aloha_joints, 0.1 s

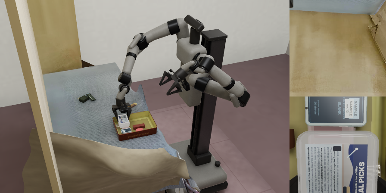R joints -69 11 -84 -72 40 37 -35, 460 73 59, 1 34 -94, 100 -6 -1, 60. L joints 52 71 126 -141 5 -66 -67, 279 261 358, 79 0 -62, -3 100 -4, 89. Camera 829 1504 1233, -28 -78 -56, -94 33 0
[0.913, 1.234, 2.204, -2.463, 0.089, -1.160, -1.174, 0.99, -1.208, 0.185, -1.459, -1.264, 0.699, 0.648, -0.604, 0.67]

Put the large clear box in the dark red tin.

[0.913, 1.234, 2.204, -2.463, 0.089, -1.160, -1.174, 0.99, -1.196, 0.176, -1.461, -1.255, 0.688, 0.636, -0.599, 0.84]
